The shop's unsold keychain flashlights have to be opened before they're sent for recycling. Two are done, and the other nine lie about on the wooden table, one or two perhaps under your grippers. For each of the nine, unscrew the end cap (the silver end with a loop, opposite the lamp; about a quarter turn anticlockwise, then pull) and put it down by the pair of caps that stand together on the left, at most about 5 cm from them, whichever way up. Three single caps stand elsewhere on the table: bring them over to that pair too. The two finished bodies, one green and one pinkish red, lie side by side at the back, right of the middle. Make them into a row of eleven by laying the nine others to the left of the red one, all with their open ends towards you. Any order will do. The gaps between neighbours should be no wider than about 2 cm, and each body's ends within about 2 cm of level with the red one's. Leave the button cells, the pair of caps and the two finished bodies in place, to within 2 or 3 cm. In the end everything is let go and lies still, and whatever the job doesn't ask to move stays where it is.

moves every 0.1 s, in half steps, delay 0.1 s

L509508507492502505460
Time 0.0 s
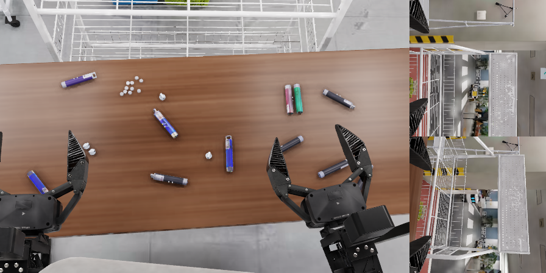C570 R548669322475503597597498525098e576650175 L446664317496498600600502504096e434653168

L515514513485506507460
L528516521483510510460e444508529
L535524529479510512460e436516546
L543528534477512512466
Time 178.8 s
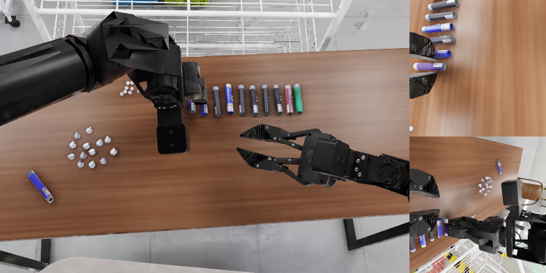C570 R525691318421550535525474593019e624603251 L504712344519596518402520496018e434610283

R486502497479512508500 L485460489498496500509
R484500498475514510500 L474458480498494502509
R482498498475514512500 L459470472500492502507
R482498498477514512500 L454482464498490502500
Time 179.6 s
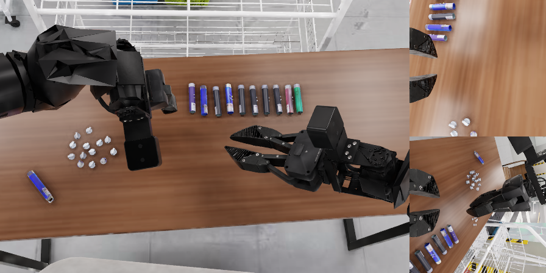C570 R520691317421550534546513588019e623604253 L485705334512597519403515482027e413607278

R482498500477516512500 L448500459498490502500
R484500499475516512500 L446500461498490502500
R484500498475514510500 L446502459498488504500
R482498500477514510500 L446502459500488504500
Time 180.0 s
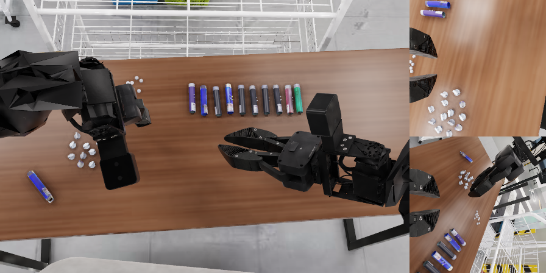C570 R517691317420550534554533578019e622605254 L473704326507598519405513473027e402606271

R482498500477516510500 L448502457498490504500
R484500499475516510500 L446502459498490504500
R482500500475514510500 L446500461500488504500
R482498500477514510500 L444502459498488504500
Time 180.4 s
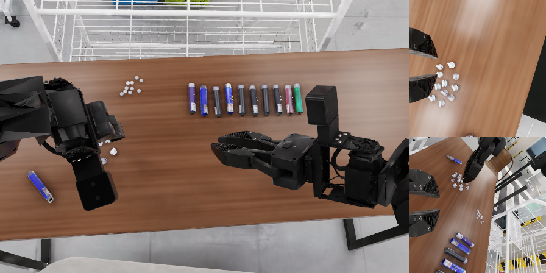C570 R514691317421550534559551563019e622605255 L461705319502598520407509465027e393606264

R484498499477516510500 L448502457498490504500
R484500499475516510500 L446500461500488504500
R484500499475514510500 L452502462500488502500
R484500499477514510500 L459502468500488502500
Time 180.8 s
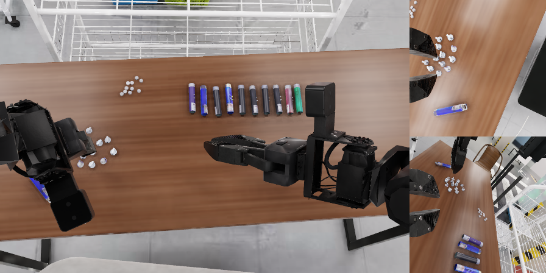C570 R511691317420550534561566544019e621606257 L449705311498598520410507457027e385605256

R484500499477516510500 L465500473500488504500
R484500499477516510500 L472500477500488504500
R484500499477514512500 L478502480500488504500
R484500501475514512500 L478502482500488504500
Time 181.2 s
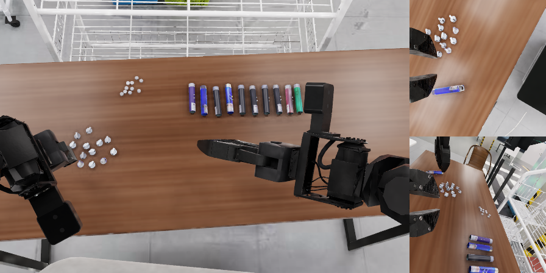C570 R508691317420550534559577524019e620607258 L442705307493598520414504448027e382605250

R486500501479514508500 L482500484500490504500
R486500501482512506500 L482500484500488504500
R490500499490506505500 L487502485500488504500
R496500500 L489502487500490502500
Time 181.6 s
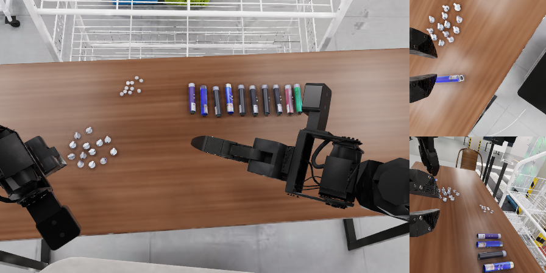C570 R506691317420550534556582509019e619608259 L438705304488597520419502441027e381606248

L495502492500494502500
L491500493500492502500
L493500491500490502500
L491500491502490504500
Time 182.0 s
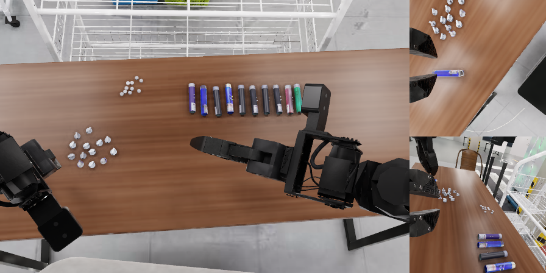C570 R506691317420550534556583509019e619608259 L436705303485597519423501436027e380606248

L493502491502492504500
L499502492
L502502496
hold
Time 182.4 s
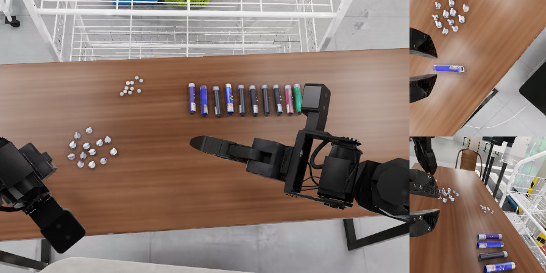C570 R506691317420550534556583509019e619609259 L435705302482596520426500433027e380607247

hold
L503510494
L505522487
L507530485498504500500
L505534487
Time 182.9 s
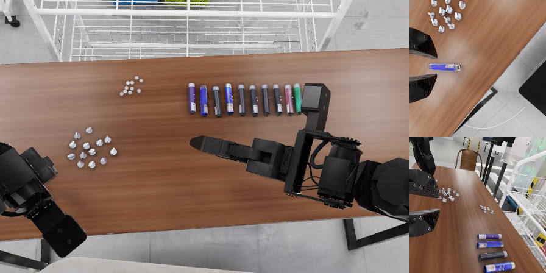C570 R506691317420550534556583509019e619609259 L435708300483596520425500434027e381609247

L503532492
L501528494500502500500
L502520498
L500514498
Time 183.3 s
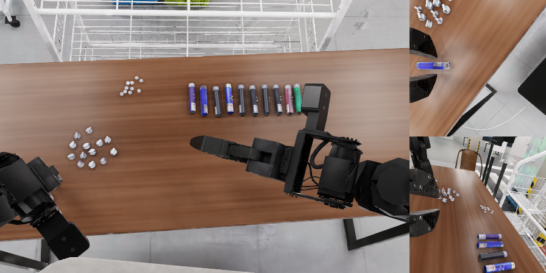C570 R506691317420550534556583509019e619609259 L435714299483596520424500435027e382610248

L502506500500500498472
L502502502500500498472
L502502500500500500481
L500502498498500500488
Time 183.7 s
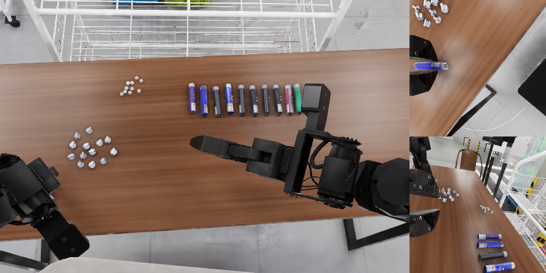C570 R506691317420550534556583509019e619609259 L436714299483596520424501435012e382611248

L500502498498500500488
L500502498500500500488
L500488498
L502472498
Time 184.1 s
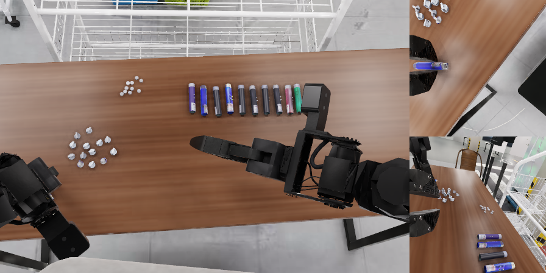C570 R506691317420550534556583509019e618609259 L435713299483596520424500435012e381610248

R488498503 L509460513499496494490
R476498506 L521456526499494490490
R459496510 L526462542501490488490
R447494515 L531470547499488486490
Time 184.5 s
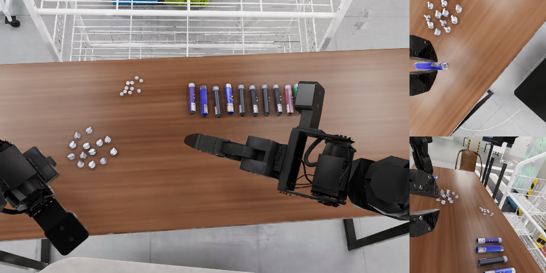C570 R501690318421550535556582509019e616610262 L438706302488598518427503432012e381608249

R439490516 L531478553499488486490
R439492516 L531480555501488486490
R441494516498500500500 L533482551499488486490
R441494514 L533484551499488486490
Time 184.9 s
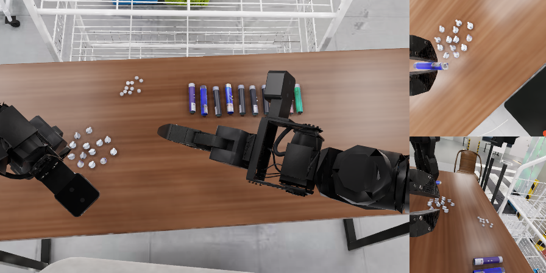C570 R488689322420550534556583509019e609613269 L445703312497599515435509425012e384608253

R445494515 L531486551499488486490
R449494513 L529486548497488484490
R459498512498502500500 L524488540497488484490
R465498509 L519490536497486486490
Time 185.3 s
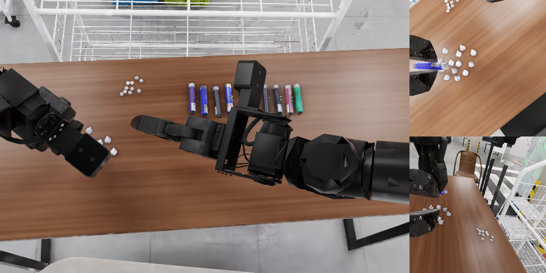C570 R478687325420550534555583508019e602615274 L451700321506599513443514419012e387608257

R471500509 L519492528497486486490
R475500508 L518492524497488486490
R479502508 L514494521495488486490
R480504506498500500500 L516494521495488486490
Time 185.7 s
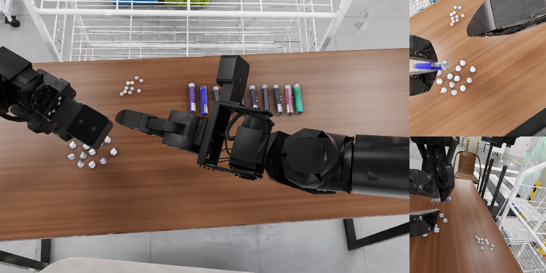C570 R472687326420550534555583508019e597617277 L454699326515598510452516414012e389609259

R482504506 L514494519495488486490
R486504505 L513496515495488486490
R492504503 L507498511497492492490
R492506503 L509496509495492492490
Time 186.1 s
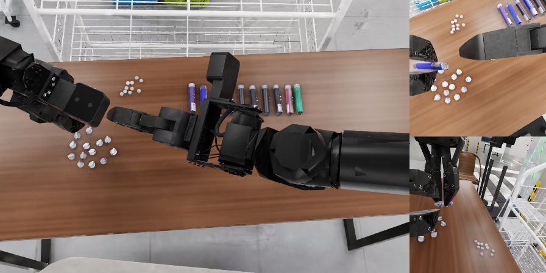C570 R469688327420550534555583507019e594618278 L455698329522597508461517410012e390610259

R490508503498502500500 L513494511493490489490
R494506503 L507496509497494492490
R496506502 L505498510497494492490
R492506505 L509498507495492490490
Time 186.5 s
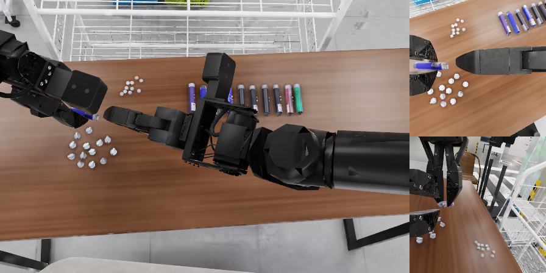C570 R468689328420550534555583506019e593619279 L457697330528596506467515407012e390611260

R494504501 L505498508497494494490
L506498503
L506498501
L504498502
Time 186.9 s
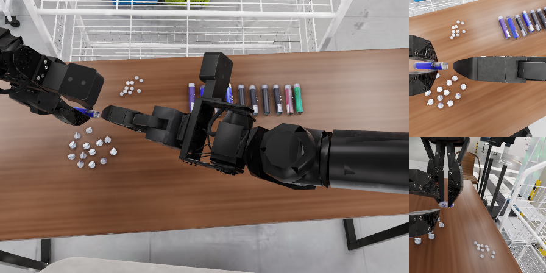C570 R467689328420550534555583506019e591619279 L458697331530595506470515406012e391611260

hold
L504498500
L506498499
L504498500
L504498500
L504498500
L504498500
L504498500
L504498500
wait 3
R494506503504498498500
R486512505506496497500
R482514506508494497500
R482514506508494497500
R484512505
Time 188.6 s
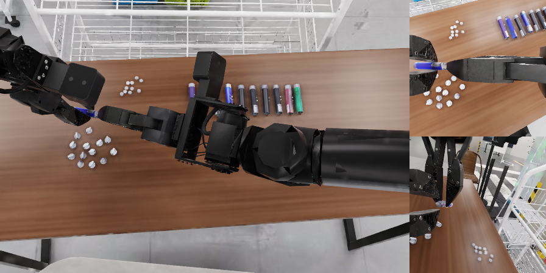C570 R464692329420550534556582512019e589620280 L458697331530595506470515406012e391611260

R486508505
R492504503500500500480
R496502498500500500480
R498500498500500500488
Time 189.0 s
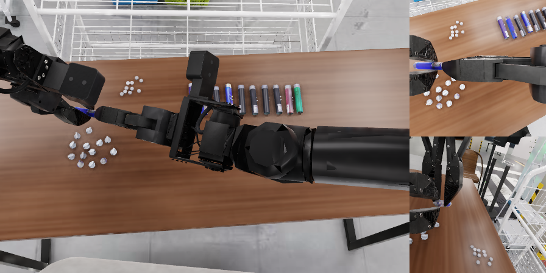C570 R463692330420550534556582512002e586620281 L458697331530595506470515406012e391611260

hold
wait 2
R498502500539476482498
R498502500575452467498
R500502498583446462498
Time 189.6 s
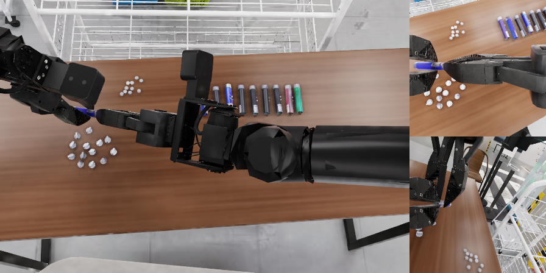C570 R462692330420549535560567544002e585617283 L457697331530595506470515406012e391611260

R500502498585446462498
R500502500585446462498
R502502500583446462499
R502502500585446462499 L500500500
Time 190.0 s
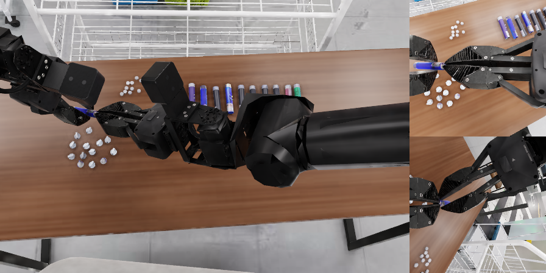C570 R462692330420549534542505590001e580608288 L457697331530595506470515406012e391611260

R502502502585446462499 L500502502
R502504502585446462499 L498502502
R502504502585446462499
R506502501548470477499 L498502500
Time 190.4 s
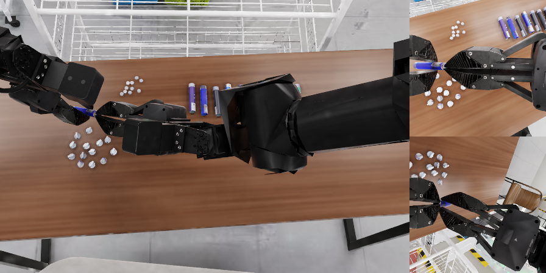C570 R462692330420549534498440580001e574600291 L457697331530595506470515406012e391611260

R510498499511494493499 L496504502
R518496494 L488506505
R525496490 L481508508
R509518493497500490499 L477508508
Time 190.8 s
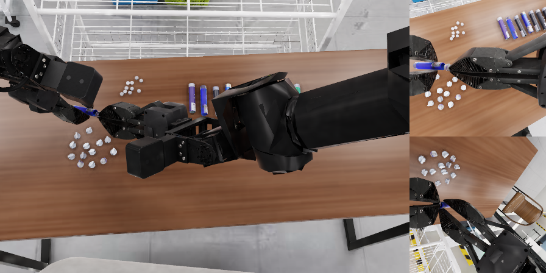C570 R465692328420549534494437577001e571596292 L457697332531595506469516406012e391611260

R492540497492500481499 L474506506
R478544496490498477499 L472506507
R478542502490498475499 L474504506
R480542504489498473499e456510504 L482504504
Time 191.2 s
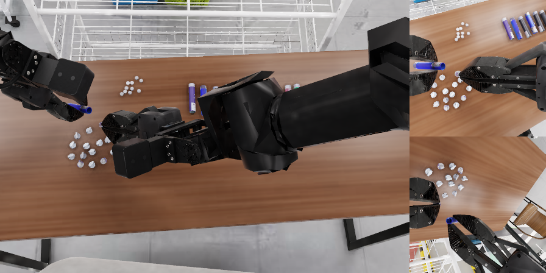C570 R463702327430565530484445582001e566596293 L454698333531595505469515406012e390611260

R480540506491500473499e458518502 L488504503
R484536503492502479499 L492504501
R488532499492500481499 L492502501
R498524502495500488499 L492502501
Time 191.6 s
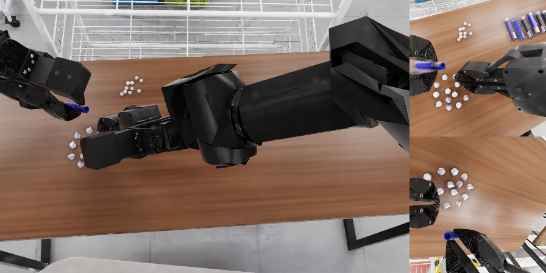C570 R461710327443578525475454585001e558599293 L453698334531595506469515406013e390611259

R496514502e508528497 L492502501
R500510502500500500514e516526497 L492502501
R500504500498502500513 L492504501
R500500502500500500510 L494502501
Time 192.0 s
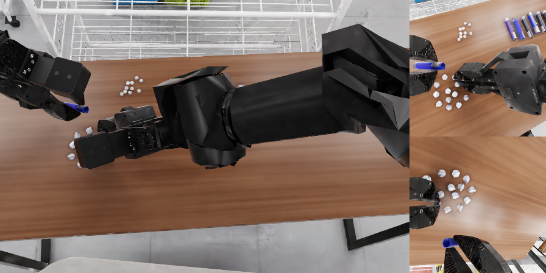C570 R460712327443579524474455586009e557602293 L453698334530595506469515406013e390611259

L496502500
L496502500
L496502500
L496502500
R506486499 L496502500
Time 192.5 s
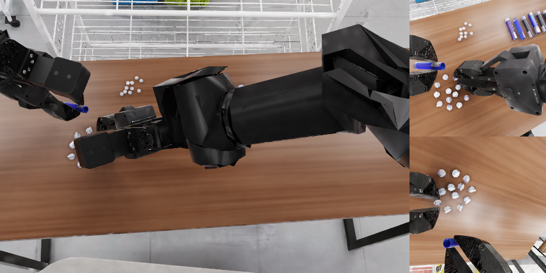C570 R460712328443579524474455585013e558601293 L453698334530595506469515406013e390611259

R512472497 L496502500
R526462496498502502500
R540460494499506506500e566484496
R556468493497508508506e581494490 L510504501504508504490
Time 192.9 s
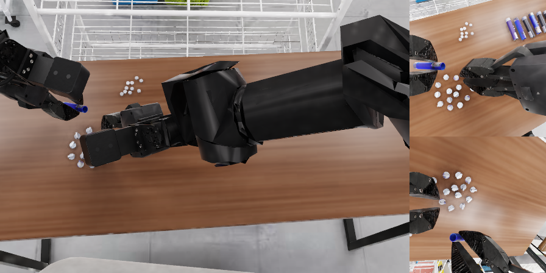C570 R466706327443578525477455586013e565598293 L452698334530595506470515406013e391611260

R561476484493510511506 L523504506509516507490
R563480486495510511505 L551506507513524507490
R565482488495510511500 L565508512515526507490
R567486488495510511500 L569510510513528509490
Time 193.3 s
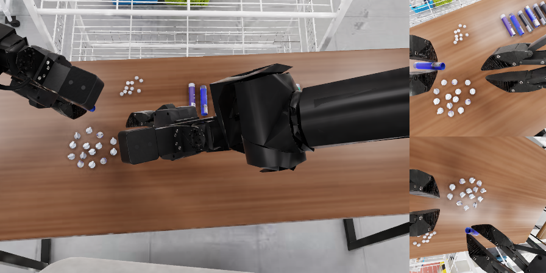C570 R479701325438574526487457589018e581597289 L459700336525596510456521413013e394612263

R569486488495510511500 L567508512513528509490
R569486488495508511500 L565508512513526509490
R567486490495508511500 L563510512513526511490
R567488490493510509500 L565510512511528511490
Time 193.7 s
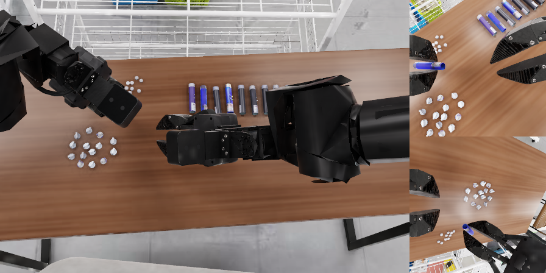C570 R493698323434570528496459591019e596595282 L471702339520597515438524425013e402612270

R567488488493510509500 L563510512511528511490
R567486488495508511500 L562510514511526511490
R569486488495508511500 L563510512511526511490
R561488490493510511500 L557510513511528513490
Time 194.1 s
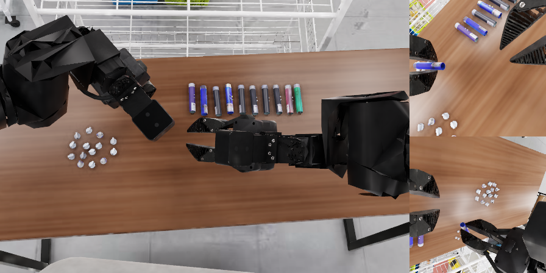C570 R507695320431566530505463593019e609595273 L484704342515597520423524441013e412613276

R551490491493508511500 L551510511511528513490
R541492492493508511500 L543510510511526513490
R540494496493510511500 L537510507509526513490
R534496495493508511500 L533510505507526513490
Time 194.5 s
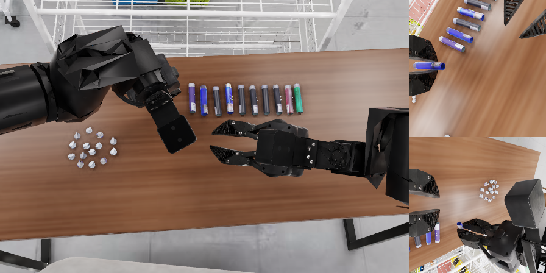C570 R515693319427561531514469594019e617595265 L493707344509596525411519459013e422612280

R530498495493508511500 L529510505509526515490
R526498496493508511500 L523512506509526515490
R524500496493508511500 L520512502507526515490
R522500496493508511500 L512512503507526515490
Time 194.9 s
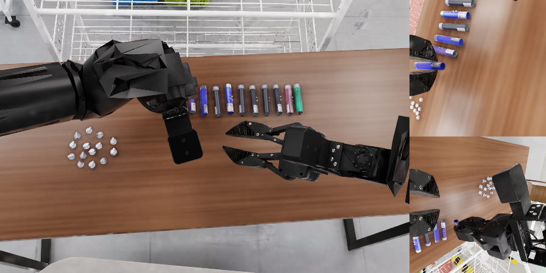C570 R520691319424556533521474594019e620597260 L497709345503595530403510478013e429611282

R520502494493508509500 L510514501505524514490
R512502497494504505500 L504510500503516510490
R510500497495504507500 L504508500505514508490
R512498499493506511500 L504510500505516510490
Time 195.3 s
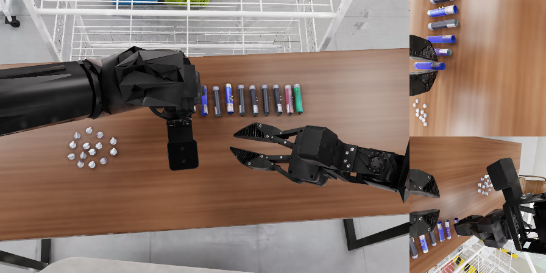C570 R523691318422553534527479594019e622598257 L498711346500594534400503491013e434610283

R516502497493506509500 L506514495501512506490
R516502497495506507500 L506512499
R508500497496504504500 L502506500500500500514e502516496
R504502498 L506504495500500500506e500514496
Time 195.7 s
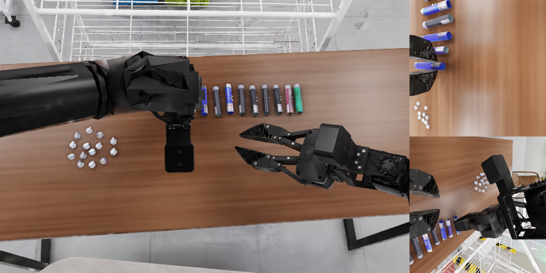C570 R526691318421550535531484594019e623599255 L498713346498594535400500496013e435611284

L506502495
L504500498
L504500498
L504500498
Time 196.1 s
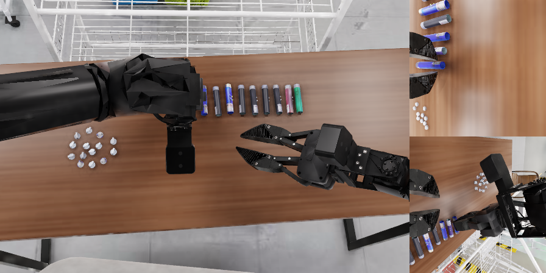C570 R526691318421550535531485594019e623599255 L498714345499594534400500496018e435612283

L504500498
L504500498
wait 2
L502488498
L502476496
L500458496
L499448494
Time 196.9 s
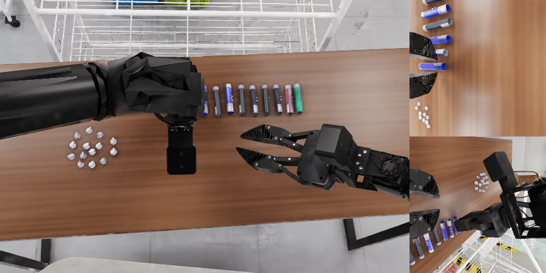C570 R526691317421550535531485594019e623599255 L498710344498594534400500496018e433610284

L503442494500500500525
L503442492500502500525
L501442492502502500519e476482498
L499444492502500500507e476484498
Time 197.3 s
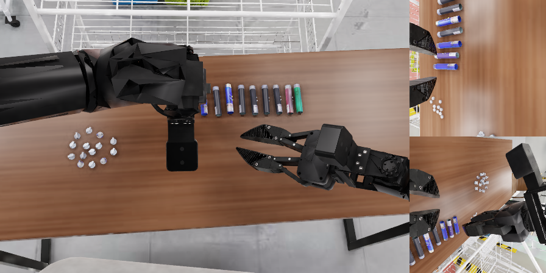C570 R526691318421550535531485594019e623599255 L498698342498594534400499496041e430605284

L505454491
L503460494
L500472496
L500480500
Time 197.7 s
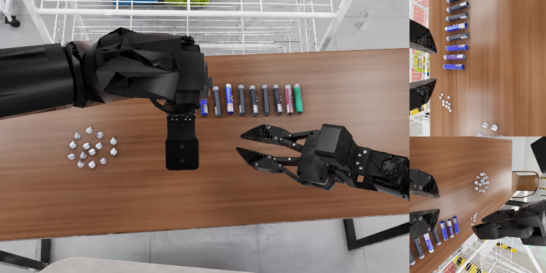C570 R526691317421550535531485594019e623599255 L499690341498594535400500496043e427602284

L500490500
L498496500
hold
hold
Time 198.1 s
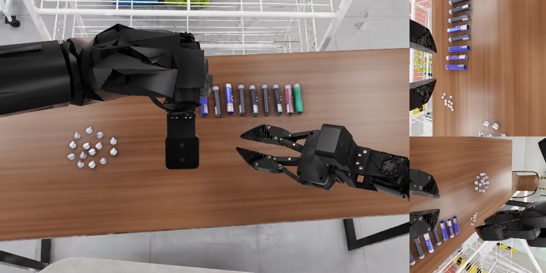C570 R526691318421550535531485594019e623599255 L499689341498594535400500496043e426601284

hold
hold
hold
hold
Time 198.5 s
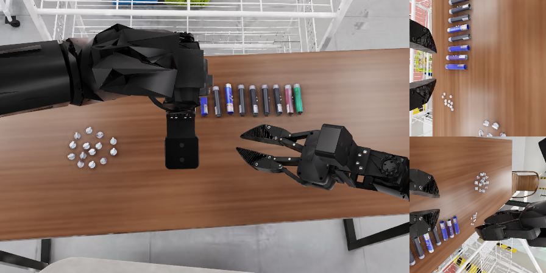C570 R526691317421550535531485594019e623599255 L499689341498594535400500496043e426601284

hold
hold
hold
hold
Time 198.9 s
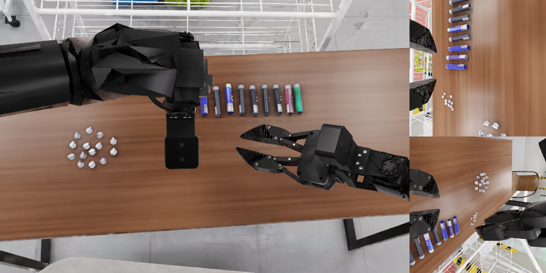C570 R526691317421550535531485594019e623599255 L499689341498594535400500496043e426601284

hold
hold
hold
hold
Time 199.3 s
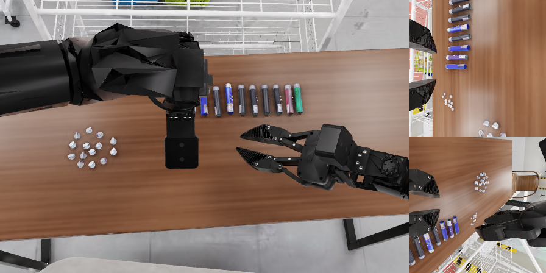C570 R526691317421550535531485594019e623599255 L499689341498594535400500496043e426601284

done
